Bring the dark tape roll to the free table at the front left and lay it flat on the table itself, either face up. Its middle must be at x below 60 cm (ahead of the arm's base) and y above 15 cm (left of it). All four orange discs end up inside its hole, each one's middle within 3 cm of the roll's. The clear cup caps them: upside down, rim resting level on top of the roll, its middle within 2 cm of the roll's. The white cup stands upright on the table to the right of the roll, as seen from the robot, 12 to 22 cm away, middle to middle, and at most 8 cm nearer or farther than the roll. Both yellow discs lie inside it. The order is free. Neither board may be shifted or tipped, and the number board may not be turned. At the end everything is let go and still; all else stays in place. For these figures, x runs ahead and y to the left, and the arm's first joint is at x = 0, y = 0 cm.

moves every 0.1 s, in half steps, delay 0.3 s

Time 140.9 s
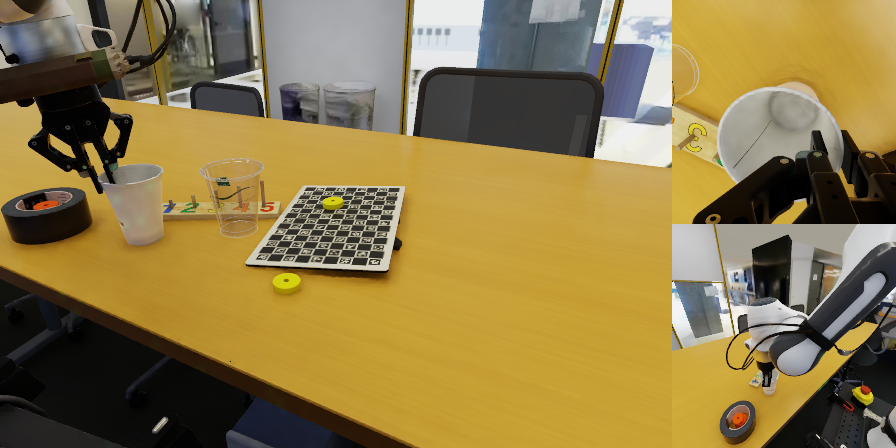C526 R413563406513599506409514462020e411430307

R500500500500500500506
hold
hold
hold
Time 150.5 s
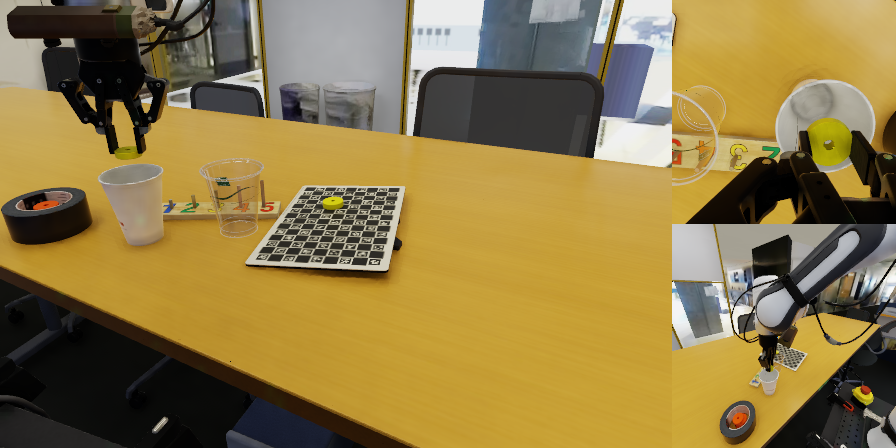C526 R423550409498600498400498493035e413429305

R504558506504504495490
R504548506505504493490
R507532505505504493490
R507520505505504493490
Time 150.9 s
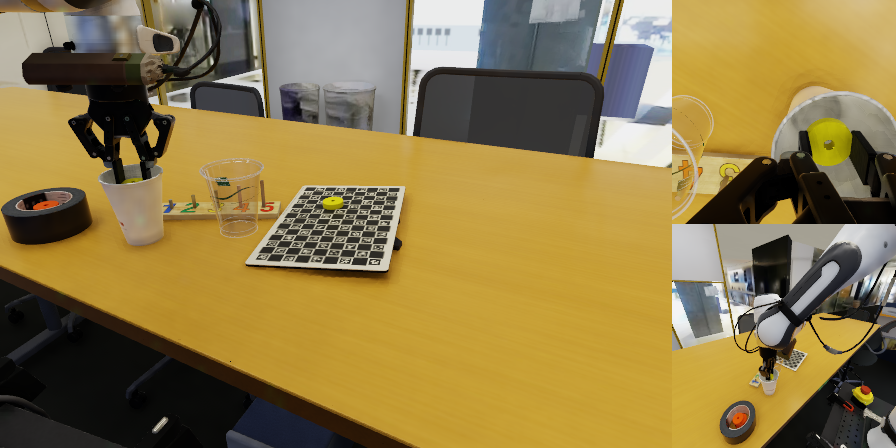C526 R422564409497600498400497494035e415432313

R505510504505504493490
R505506504505504493490
R505504504506504494490
R505504504506504494490
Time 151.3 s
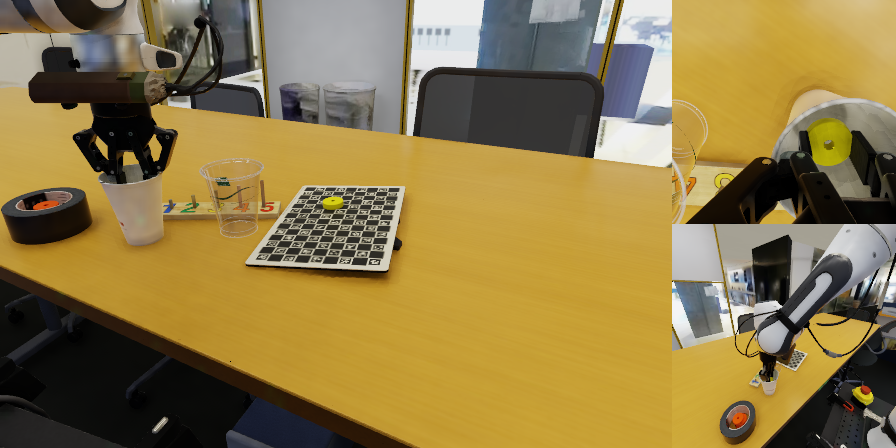C526 R422568410497600498400497494035e415433316

R504504501504502495490
R501504498
hold
hold
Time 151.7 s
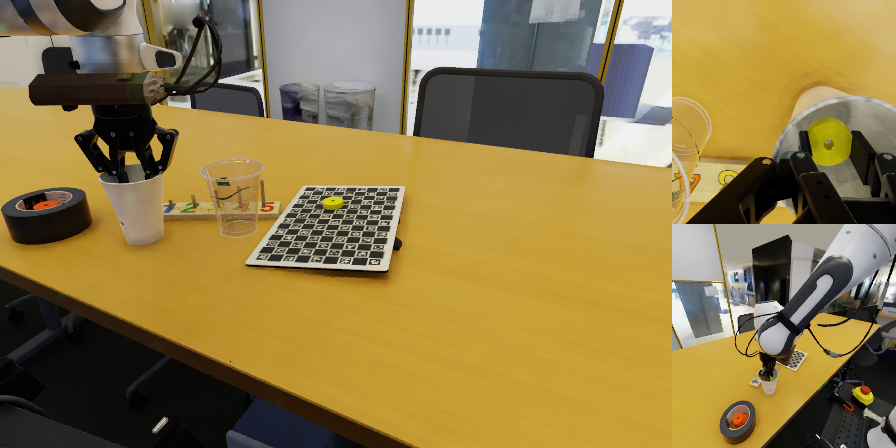C526 R423568410499600500400499495035e415433316

hold
hold
hold
R501498498500500500514
